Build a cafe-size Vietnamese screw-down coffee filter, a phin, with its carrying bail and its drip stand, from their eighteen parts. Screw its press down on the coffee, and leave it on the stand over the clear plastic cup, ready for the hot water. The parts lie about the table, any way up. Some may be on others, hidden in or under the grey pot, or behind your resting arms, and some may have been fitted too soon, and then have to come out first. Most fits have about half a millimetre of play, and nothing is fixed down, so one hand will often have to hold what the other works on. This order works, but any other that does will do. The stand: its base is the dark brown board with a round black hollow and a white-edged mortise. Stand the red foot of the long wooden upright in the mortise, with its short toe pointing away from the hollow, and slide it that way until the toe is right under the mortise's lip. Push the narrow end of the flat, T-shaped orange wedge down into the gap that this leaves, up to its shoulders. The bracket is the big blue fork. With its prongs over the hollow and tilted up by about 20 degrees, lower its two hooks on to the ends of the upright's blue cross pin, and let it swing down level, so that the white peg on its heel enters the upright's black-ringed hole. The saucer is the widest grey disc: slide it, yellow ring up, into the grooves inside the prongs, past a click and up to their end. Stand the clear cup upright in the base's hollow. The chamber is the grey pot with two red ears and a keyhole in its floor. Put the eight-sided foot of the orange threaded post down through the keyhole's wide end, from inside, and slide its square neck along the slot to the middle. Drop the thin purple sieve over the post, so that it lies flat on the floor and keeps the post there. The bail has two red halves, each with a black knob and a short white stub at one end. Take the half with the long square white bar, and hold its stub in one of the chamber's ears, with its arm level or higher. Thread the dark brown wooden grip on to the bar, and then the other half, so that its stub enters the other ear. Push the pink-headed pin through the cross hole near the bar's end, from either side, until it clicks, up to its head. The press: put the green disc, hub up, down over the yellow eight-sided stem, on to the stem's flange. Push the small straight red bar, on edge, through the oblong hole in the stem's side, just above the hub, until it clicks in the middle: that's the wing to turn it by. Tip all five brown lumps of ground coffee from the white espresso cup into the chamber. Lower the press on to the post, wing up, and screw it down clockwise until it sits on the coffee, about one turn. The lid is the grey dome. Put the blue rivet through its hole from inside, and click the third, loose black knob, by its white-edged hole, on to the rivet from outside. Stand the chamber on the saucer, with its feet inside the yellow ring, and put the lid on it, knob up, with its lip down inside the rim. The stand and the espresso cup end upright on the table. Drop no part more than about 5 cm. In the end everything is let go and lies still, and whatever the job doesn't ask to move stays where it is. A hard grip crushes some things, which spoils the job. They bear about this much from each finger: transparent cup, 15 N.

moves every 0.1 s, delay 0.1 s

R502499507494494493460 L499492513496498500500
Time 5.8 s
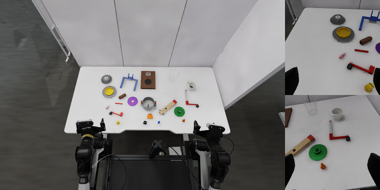C563 R588703312504549587598513488100 L429707317492554584600502508099

R505499514487489486460 L498484526492496500500
R506498522482483479462 L491478550488494499500
R507497526482480476482 L486475568487493498500
R504499534481475471493 L481483571490492497500
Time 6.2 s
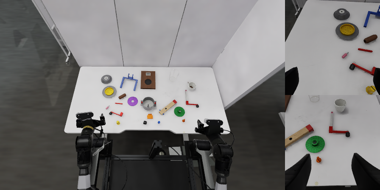C563 R588705316500565576600496504049 L428703329487567573599504514099

R501501542480471468500 L476490566492492497500
R495504547481468465500 L479497550495495497500
R491507549482466465500 L483500539497496498500
R484512549483464466500 L490500524
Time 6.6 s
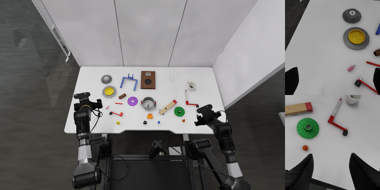C563 R587707329502582557585469542048 L421702346483574565598503522099

R480517550483463466500 L496498514
R473523548484461467500 L498496507
R468527547485461468500 L499495505
R464532543485460468500 L499496505
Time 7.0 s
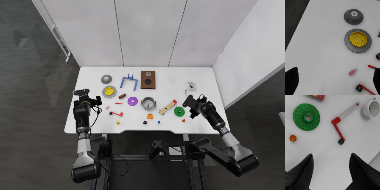C563 R579715343513591540546458579048 L420703348483575564597503523099

R461536540486459469500 L499496504
R458542535486459469500 L499497504
R456545531486458470500 L499498502
R456549525487459471500
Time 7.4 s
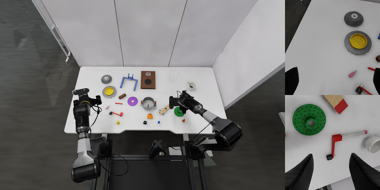C563 R567730354528591531492470595048 L420702349483574565597502523099

R457550520487460472500
R463546515489465476500
R469541511491470480500
R483532510495480486500
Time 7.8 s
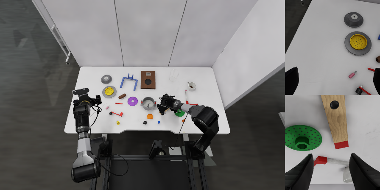C563 R554747359540586531449493586048 L420702349483574565597502523099

R493524510497488492500
R499513508499494496500
R499505506500497498500
R499501505
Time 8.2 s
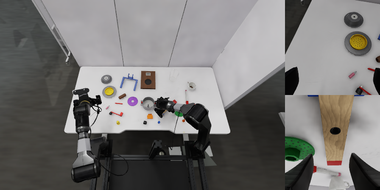C563 R553753360542585532441499581048 L420702349483574565597502523099

R500500504
R500500504
R500500504
R500500503
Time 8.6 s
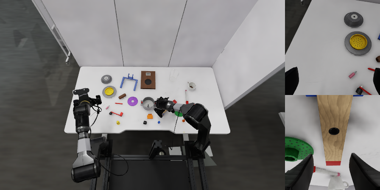C563 R552753361542585532440499580048 L420702349483574565597503523099

hold
hold
hold
hold
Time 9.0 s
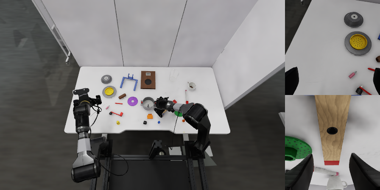C563 R552753361543584533440499580048 L420702349483574565597503523099

R505507505
R510514509
R512519510
R512520508
R509514503
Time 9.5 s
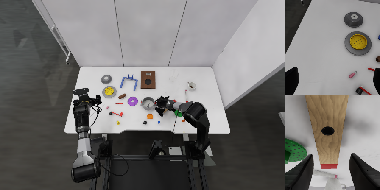C563 R555757365542584533439499579048 L420702349483574565597503523099

R506509499
R503504497
R503503497
R503503496
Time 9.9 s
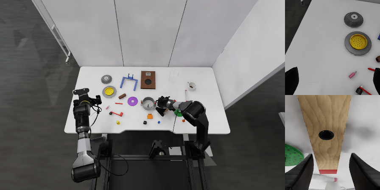C563 R556759365542584534439499579048 L420702349483574565597503523099

R503503496
R503502497
R502501498
hold
R500500500500501500460
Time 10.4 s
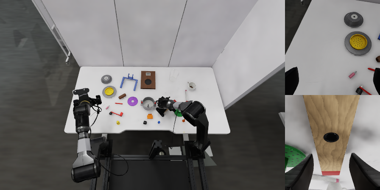C563 R557759364543584533440499580048 L420702349483574565597503523099

R500500500500501500460
R500500500500501500466
R500500500501500500471
R500500500500500500471
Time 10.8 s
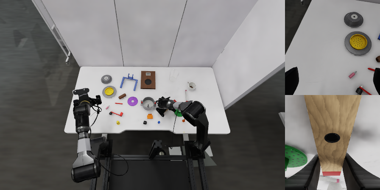C563 R557759364543584533440499580030 L420702349483574565597503523099

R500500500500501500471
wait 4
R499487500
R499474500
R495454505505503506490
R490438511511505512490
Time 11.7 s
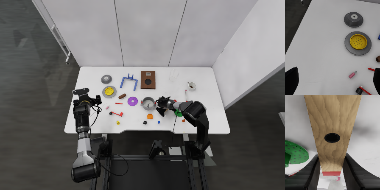C563 R557755365543584533441499581030 L420702349483574565597503523099

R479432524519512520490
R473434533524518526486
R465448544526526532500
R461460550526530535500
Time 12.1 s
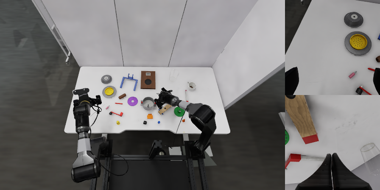C563 R549735375530583547460467585000 L420702349483574565597503523099

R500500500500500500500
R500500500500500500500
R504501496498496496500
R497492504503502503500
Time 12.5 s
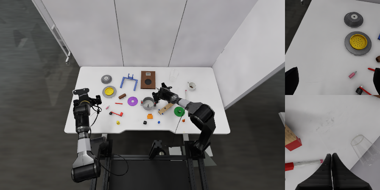C563 R546734378528583549470459586000 L420702349483574565597503523099

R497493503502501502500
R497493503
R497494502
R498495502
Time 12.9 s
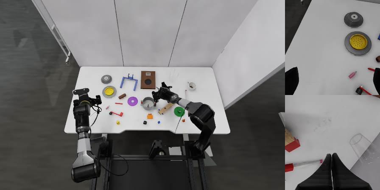C563 R546733379527582550472457586000 L420702349483574565597503523099

R499496501
R499497501
R499498500
hold
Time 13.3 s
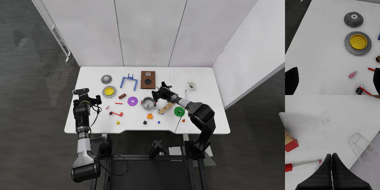C563 R546733379527582550472457586000 L420702349483574565597503523099

hold
R499509489495495495540
R498520478490491490540
R500532464484486483537
R502543453479483478517
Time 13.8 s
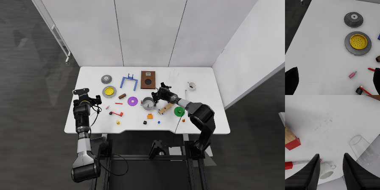C563 R545735375529583547462465586042 L420702349483574565597503523099

R506544454478483478505
R509540459480485480500
R511532474486491487500
R512527487491495492500
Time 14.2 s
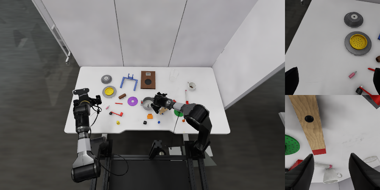C563 R547746363540584536443492582047 L420702349483574565597503523099

R509518494495498496500
R505513496497499498500
R503509497
R503508497
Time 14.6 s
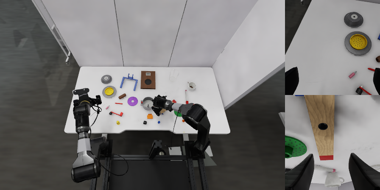C563 R548749362541584534442495582047 L420702349483574565597503523099

R503507497
R503507497
R502506498
R502504499
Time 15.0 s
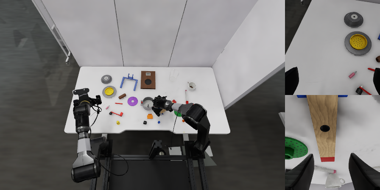C563 R548750361542585533442497581047 L420702349483574565597503523099

R501502500
hold
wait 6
R502504504
R504508507501501501500
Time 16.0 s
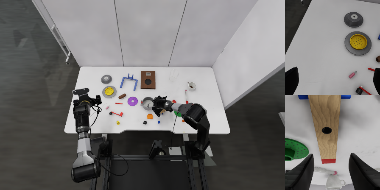C563 R549751361542585533442497581047 L420702349483574565597503523099

R508515509
R510519509500500500500
R510519508
R509518507
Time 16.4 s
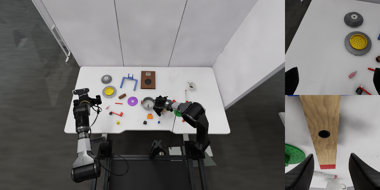C563 R552757364542585532442497582047 L420702349483574565597503523099

R505511504
R502505502
hold
hold
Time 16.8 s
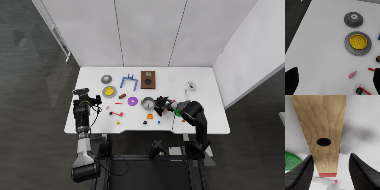C563 R553760365542585532442497581047 L420702349483574565597503523099

hold
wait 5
R500500500500500500460
R500500500500500500460
R500500500500500500467
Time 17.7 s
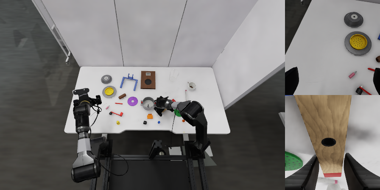C563 R553760365542585533442497581031 L420702349483574565597502523099

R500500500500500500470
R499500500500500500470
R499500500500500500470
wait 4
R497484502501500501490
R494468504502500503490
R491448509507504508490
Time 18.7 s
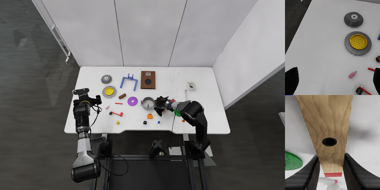C563 R553758365542585533442497581031 L420702349483574565597502523099

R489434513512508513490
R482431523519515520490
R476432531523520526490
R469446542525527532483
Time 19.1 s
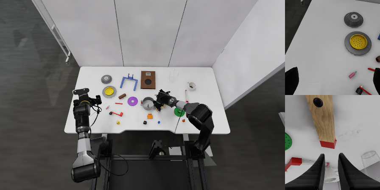C563 R547738373531584544454473584000 L420702349483574565597502523099

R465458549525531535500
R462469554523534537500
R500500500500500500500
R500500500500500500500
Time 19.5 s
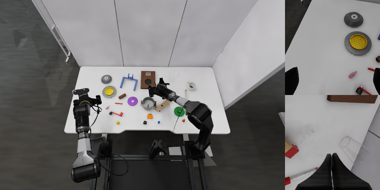C563 R537729386520581556493445583000 L420702349483574565597502523099

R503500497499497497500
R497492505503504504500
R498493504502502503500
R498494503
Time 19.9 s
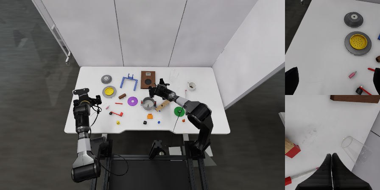C563 R539730384522581554488448584000 L420702349483574565597502523099

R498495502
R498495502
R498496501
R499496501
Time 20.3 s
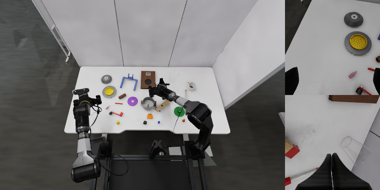C563 R539729384522581554488447584000 L420702349483574565597502523099

R499498500
R500499500
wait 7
R505510495494495495540
R509520490488490491540
